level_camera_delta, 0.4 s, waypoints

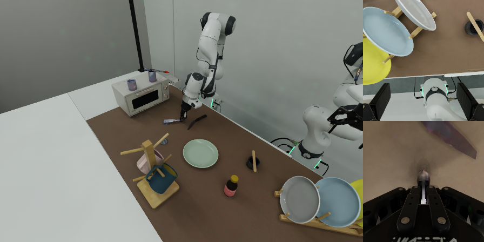R 0 767 874, -27 96 -2, 5 -1 -100, 7. L 581 436 393, 0 100 0, -59 0 80, 87. Camera 787, 0 66 75, 100 0 0

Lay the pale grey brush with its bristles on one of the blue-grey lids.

R500500500500500500542 L500500500
